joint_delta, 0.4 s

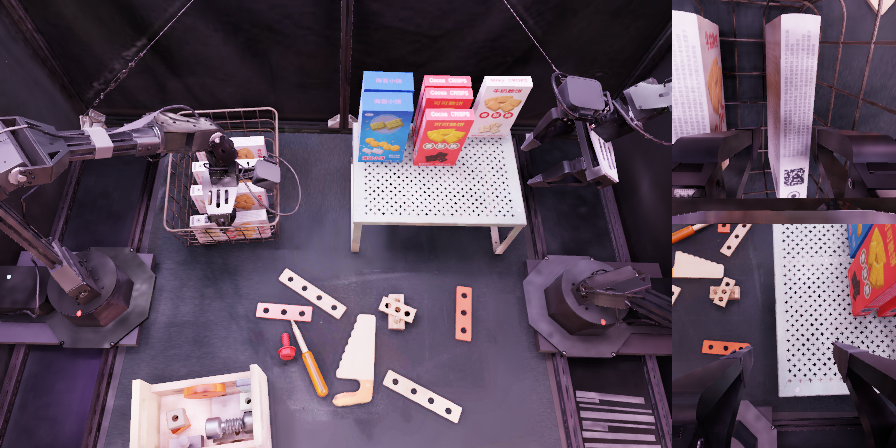R joints -72 -42 27 38 90 -68, 130 -291 327, 0 65 -76, 100 0 0, 56. L joints 40 2 32 -9 63 36, 155 233 72, -20 -2 -98, -97 -13 20, 36. Camera -293 8 957, 44 0 -90, 2 -100 1

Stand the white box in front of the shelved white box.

R500500500500500500501 L503506511499498504464
